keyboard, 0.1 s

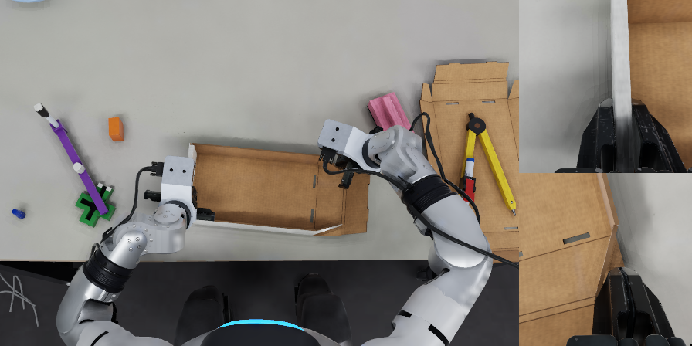R 141 904 284, -38 91 13, 35 1 94, 0. L -126 910 238, 5 81 58, 100 0 -10, 9. Camera 938, 0 96 28, 100 0 0

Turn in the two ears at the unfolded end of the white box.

R> a5 r2 s7 L> x9
